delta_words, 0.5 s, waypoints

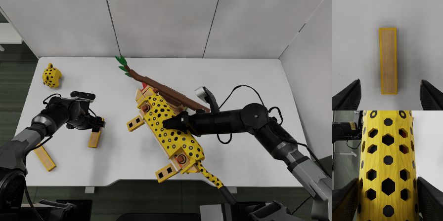R 31 574 228, -86 50 12, 52 84 16, 62. L -268 748 294, 0 99 16, 99 3 -13, 65. Camera 856, 1 90 43, 100 -2 0

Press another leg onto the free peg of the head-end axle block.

R right 2 down 1 tipaway 7 ccw 2 tipright 1 close 41 L left 7 down 30 near 3 tipnear 3 ccw 1 tipleft 1 open 1
